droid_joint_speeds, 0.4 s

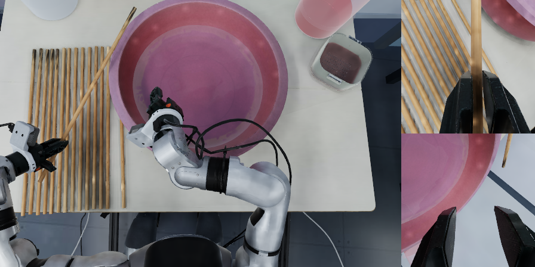R joints -129 -30 89 -2 -1 48 61, 368 46 266, 78 13 -61, 40 64 66, 36. L joints -20 86 5 17 -57 54 -62, 285 298 146, 54 -54 -65, -42 -84 35, 9. Camera 155 4 859, 21 -7 -97, -1 -100 7

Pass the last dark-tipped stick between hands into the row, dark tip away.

[-0.05, -0.45, -0.01, -0.47, 0.01, 0.04, 0.05, 0.20, 0.77, -0.21, 0.44, 0.34, 0.25, -0.52, 0.23, 1.00]
